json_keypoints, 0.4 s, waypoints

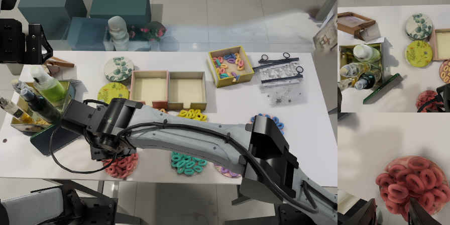R 154 225 74, 7 30 -95, 26 -93 -27, 33. L 273 352 325, 49 -1 -87, -1 -100 0, 98. Camera -23 52 679, 43 4 -90, 3 -100 -2
{"right": {"points": [145.4, 188.5, 188.5, 147.0, 249.2, 81.7, 160.7, 200.0, 67.1]}, "left": {"points": [214.2, 352.9, 429.6, 272.2, 292.9, 325.1, 273.7, 411.1, 324.9]}}

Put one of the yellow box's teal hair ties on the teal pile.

{"right": {"points": [145.9, 186.4, 164.8, 147.8, 240.5, 54.6, 160.4, 191.7, 43.0]}, "left": {"points": [214.1, 352.8, 429.8, 272.2, 292.8, 325.3, 273.7, 411.0, 325.1]}}
